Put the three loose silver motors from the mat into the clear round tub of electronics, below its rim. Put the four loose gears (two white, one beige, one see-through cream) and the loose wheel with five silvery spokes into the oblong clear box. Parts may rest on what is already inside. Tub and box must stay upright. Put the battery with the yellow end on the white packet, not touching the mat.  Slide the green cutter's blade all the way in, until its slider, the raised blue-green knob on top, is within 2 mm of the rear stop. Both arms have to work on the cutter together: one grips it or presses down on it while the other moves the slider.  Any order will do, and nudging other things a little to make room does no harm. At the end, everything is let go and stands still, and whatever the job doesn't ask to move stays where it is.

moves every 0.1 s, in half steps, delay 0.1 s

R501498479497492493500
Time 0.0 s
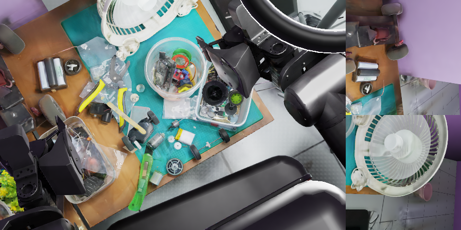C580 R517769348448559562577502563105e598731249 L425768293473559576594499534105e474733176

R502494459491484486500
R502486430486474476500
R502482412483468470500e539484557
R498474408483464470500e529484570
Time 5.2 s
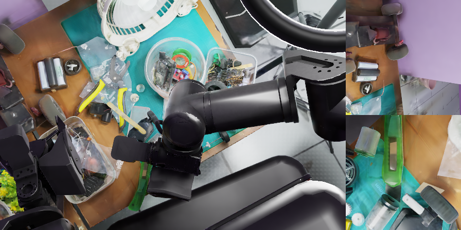C580 R499811275500600500518500598039e563716292 L425768293473559576594499534105e474733176

hold
R499476498501504497490
R500452500500506496490
R496418497497510495490
R499398503498514492490
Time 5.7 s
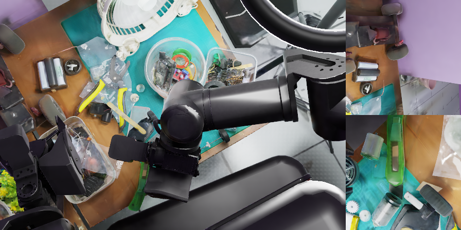C580 R499802274504600501522499598039e564715293 L425768293473559576594499534105e474733176

R499388503499514494490
R501390506501514493490e510464544
R515396526500514491490e514436571
R529400550505512491490
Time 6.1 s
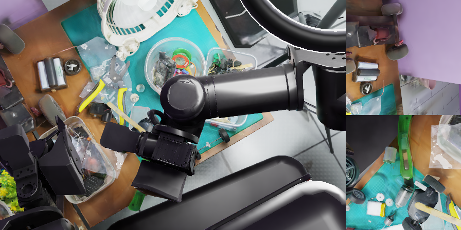C580 R500780274510599497532500595039e567710300 L425768293473559576594499534105e474733176

R548428577505512491490
R559448589505512491490
R568476598504514489490e550434549
R568490598504514489490e546438540
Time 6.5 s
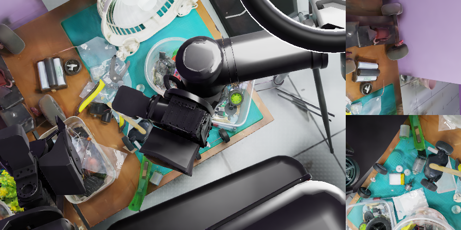C580 R509770287516599497540497592039e573698311 L425768293473559576594499534105e474733176

R571498601504514489490
R573502600502516490490
R569528582500514491490
R566552568501510493490e520482508
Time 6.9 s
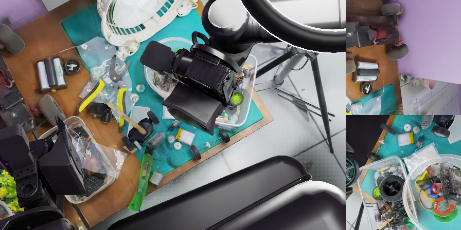C580 R524771308522597496549493587039e581691316 L425768293473559576594499534105e474733176

R551584533500506496490e505504497
R544600517
R530594494
R526578485
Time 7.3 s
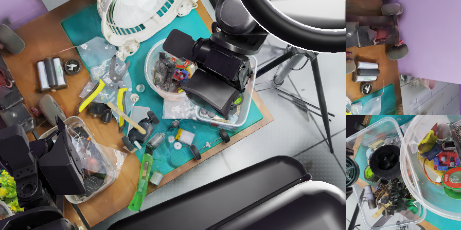C580 R532789312524597496551491586039e582692315 L425768293473559576594499534105e474733176

R514548491
R508530494
R501512497500500500514
R502504499500500500510
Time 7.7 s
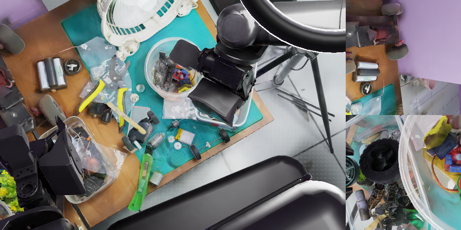C580 R534796311524597495551491586039e582696313 L425768293473559576594499534105e474733176

R500500500500500500508
hold
hold
hold
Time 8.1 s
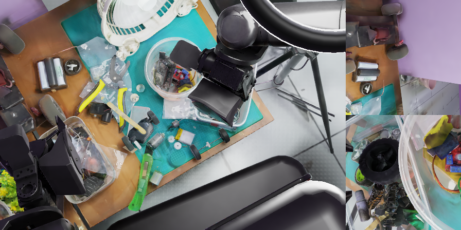C580 R534796311524597496551491586047e582696313 L425768293473559576594499534105e474733176

hold
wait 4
R493478499
R484456499
R446468480503504512510
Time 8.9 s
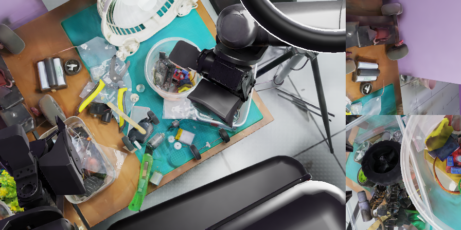C580 R533793310525597495551492586047e581697312 L425768293473559576594499534105e474733176

R416490463510508520510
R405508441509510522507
R403516433508510525500
R404520435508510525500
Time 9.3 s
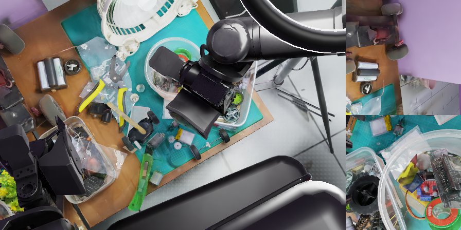C580 R515793303509600501559493581056e580700310 L425768293473559576594499534105e474733176

R405520433508510525500
R405520433509510522500e476556454
R407520432507510523500e472558447
R433530448503508521500
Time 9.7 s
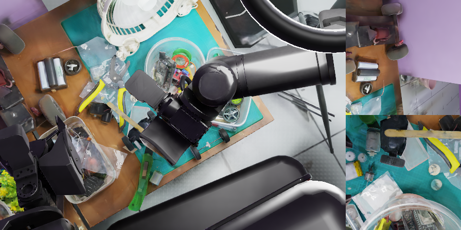C580 R498796293495600508564497577056e576707305 L425768293473559576594499534105e474733176

R462540472502506514500
R490528494502504504500
R499512494
R501500497
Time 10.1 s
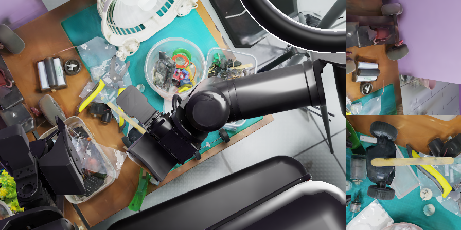C580 R490801288487599510567501574056e574713299 L425768293473559576594499534105e474733176

hold
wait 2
R499520503
R500540504
R500546504
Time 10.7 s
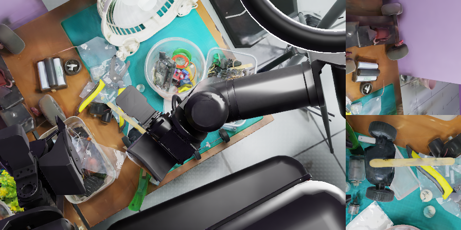C580 R490804289487599510567501574056e572713298 L425768293473559576594499534105e474733176

R499542503
R496528502
R498516501
R499506498501500502460
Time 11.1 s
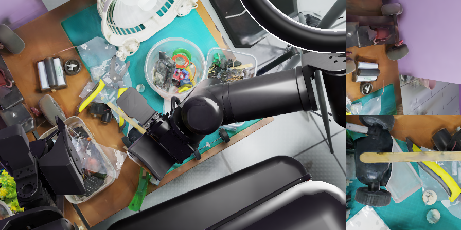C580 R490810289487599510567501574056e570714297 L425768293473559576594499534105e474733176

R499502498501500502460
R501502497500500500460
R502502499500500500460
R502502499500500500460
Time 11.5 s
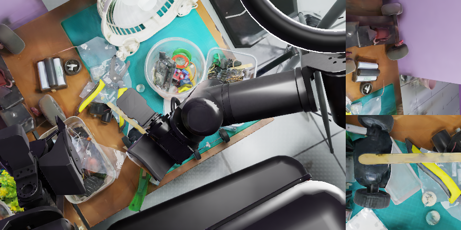C580 R489810289487599511567501574047e570715296 L425768293473559576594499534105e474733176

hold
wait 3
R505480497
R506456495
R505420493
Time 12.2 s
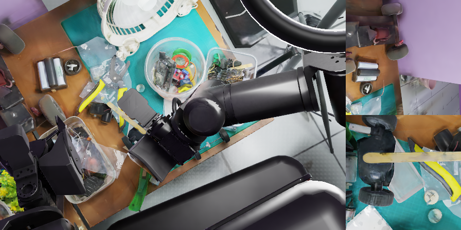C580 R491809289488599511567500574047e572714297 L425768293473559576594499534105e474733176

R503396492
R504386505
R506386517
R511406555492512497490
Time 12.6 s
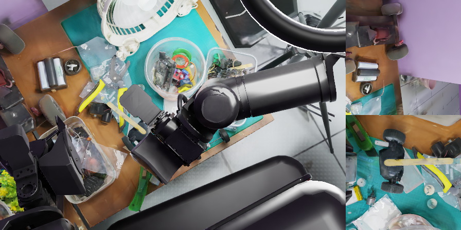C580 R494790287488599510567501574047e578710302 L425768293473559576594499534105e474733176

R511426583484524494490
R511456615480534492490
R512476621477536489490
R511486624476536487490
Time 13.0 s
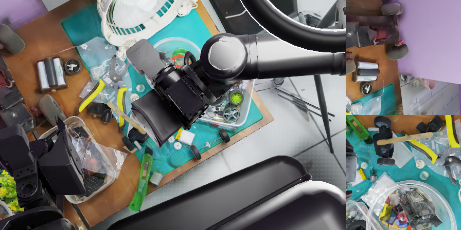C580 R497779301495600497579506562047e581704308 L425768293473559576594499534105e474733176

R508488623476536487490
R504514596480530492490
R503540572486524494490
R502556528494512496490
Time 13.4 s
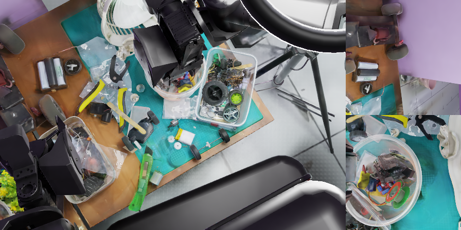C580 R501783322500598480591508540047e573699310 L425768293473559576594499534105e474733176

R499558503
R495542489
R497526490
R496508495498498501514
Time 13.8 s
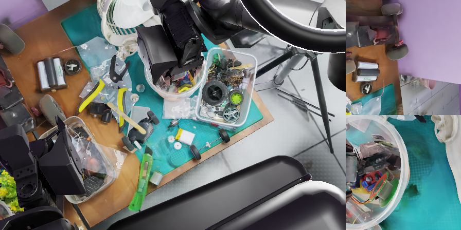C580 R501791323501598480592507538047e568701309 L425768293473559576594499534105e474733176

R496500500500498500512
R496496502500500500510
R495494503
R496496500
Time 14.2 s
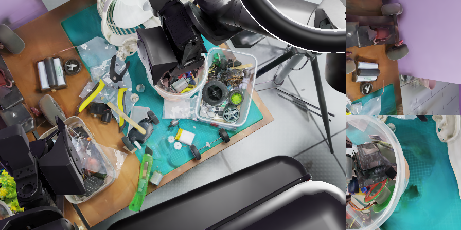C580 R501792322501598480592507538056e567701308 L425768293473559576594499534105e474733176

R496496500
R496496500
R496496500
R496498500
hold
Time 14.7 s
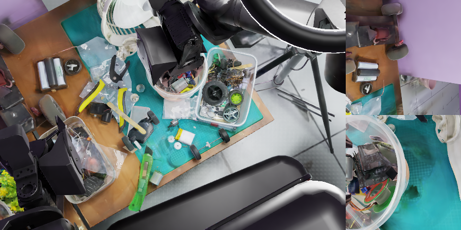C580 R500792322501598479592507538057e567701308 L425768293473559576594499534105e474733176

hold
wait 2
R501474506503508501500
R499450512504516503500
R497422499504526505476
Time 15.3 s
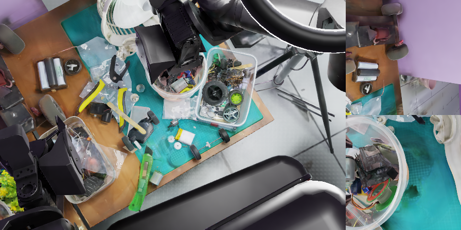C580 R500787324499598481594507533057e572701309 L425768293473559576594499534105e474733176

R496410482507532505476
R487454433508534507483
R485506396508534507500
R489540367503532505500
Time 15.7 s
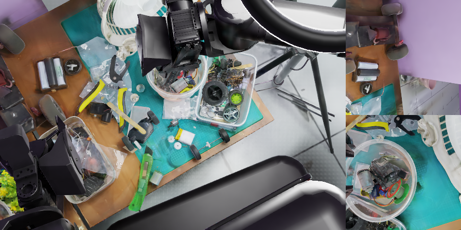C580 R497776319492599489599509511034e584703308 L425768293473559576594499534105e474733176

R490542369502532504500e521552452
R489542372504532503500e506550448
R486540369504530505500
R487542367504532505500
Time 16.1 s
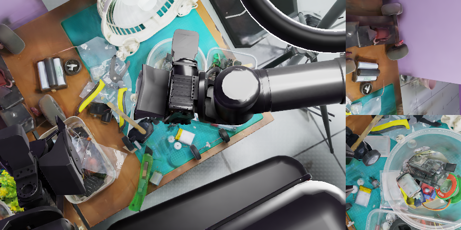C580 R494785294486599498598514484034e586716295 L425768293473559576594499534105e474733176

R488544366504534505500
R488550370502532504500
R489556376502532504500
R493562426503526501500
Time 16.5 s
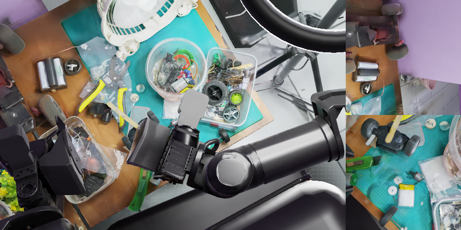C580 R490793273482598507590519461034e581726280 L425768293473559576594499534105e474733176

R497564461500518500500e475518452
R502540495502512499500e486506485
R503514496
R500502496
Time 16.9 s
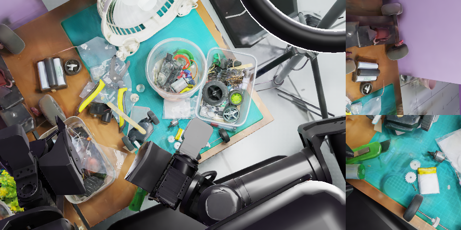C580 R490801268483598509586519453034e577729272 L425768293473559576594499534105e474733176

hold
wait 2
R496518502
R494538505
R495536503
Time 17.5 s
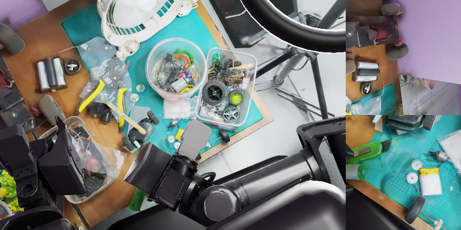C580 R489803268483598510586520453034e577729271 L425768293473559576594499534105e474733176

R498528501
R497520499
R497518499
R497514499
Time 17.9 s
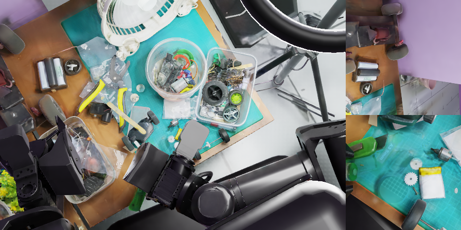C580 R488808269483598510586520453034e575730270 L425768293473559576594499534105e474733176

R499510498
R499506498498500501466
R501502497498500501466
R501500497500500500478
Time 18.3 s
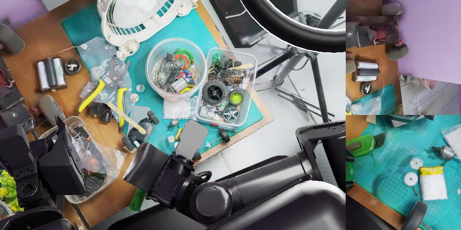C580 R488810269483598509586520453023e575730270 L425768293473559576594499534105e474733176

R501502497499500498478
R501502497500500500478
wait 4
R504484498499488498490
R507466497501478497490
R507440505504464498490
R506424508504454498490
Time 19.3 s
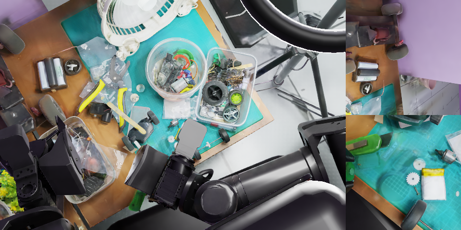C580 R490805267484599506593517466023e578728276 L425768293473559576594499534105e474733176

R509426533504450500490
R510434553504450500490
R515450577505450497490
R512460585506450499490
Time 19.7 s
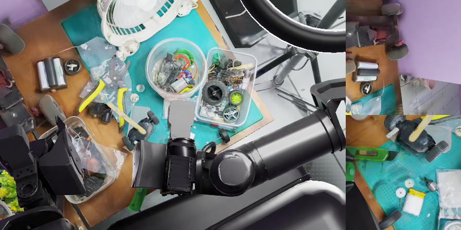C580 R493794272485599501599515497023e583721289 L425768293473559576594499534105e474733176

R511464592506452499490
R510462590506452499490
R509462593508454498490
R512464594508454498490
